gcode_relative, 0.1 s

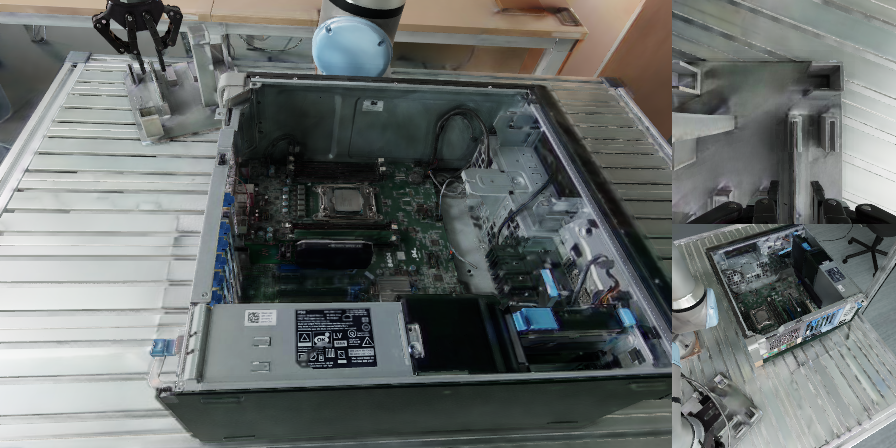R 62 -368 68, 0 0 -100, 36 -93 0, 24. Camera 753 -122 494, -62 10 -78, 6 99 8

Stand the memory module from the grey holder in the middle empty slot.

G91 G1 X-0.5 Y-0.3 Z-2.4 A0.0 B0.0 C0.0 S24.2
